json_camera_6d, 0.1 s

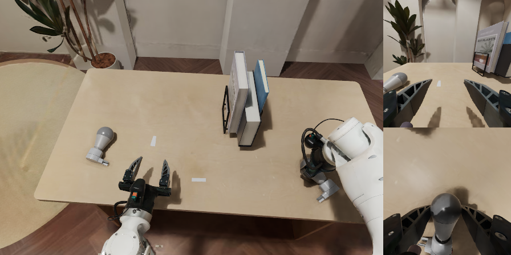R 390 131 810, 2 39 92, 78 -58 23, 58. L -119 108 747, 15 -76 64, 99 12 -10, 67. Camera 770, 0 -56 -83
{"right": {"position": [0.390, 0.131, 0.810], "rotation": [-0.621, -0.718, 0.314, 0.784, -0.578, 0.228], "gripper": 0.058}, "left": {"position": [-0.119, 0.108, 0.747], "rotation": [0.000, -0.642, -0.766, 0.988, 0.117, -0.098], "gripper": 0.067}}

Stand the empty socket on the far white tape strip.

{"right": {"position": [0.387, 0.126, 0.801], "rotation": [-0.620, -0.719, 0.315, 0.785, -0.577, 0.228], "gripper": 0.017}, "left": {"position": [-0.108, 0.108, 0.745], "rotation": [0.013, -0.638, -0.770, 0.980, 0.161, -0.116], "gripper": 0.066}}
